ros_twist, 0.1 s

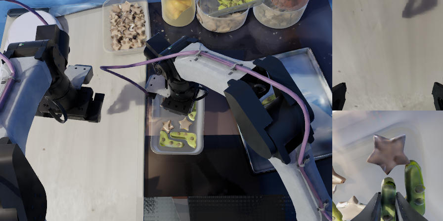R 374 -27 20, -1 0 -100, 87 -49 -1, 14. L 345 218 134, -1 0 -100, -29 -96 0, 89. Camera -1 8 860, 41 1 -91, -14 -99 -8

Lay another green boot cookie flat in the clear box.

right_twist: {linear: {x: 0.001, y: -0.001, z: 0.004}, angular: {x: 0.00, y: 0.00, z: 0.00}}
right_gripper: {position: 0.012}
left_twist: {linear: {x: 0.000, y: 0.000, z: 0.000}, angular: {x: 0.00, y: 0.00, z: 0.00}}
left_gripper: {position: 0.090}
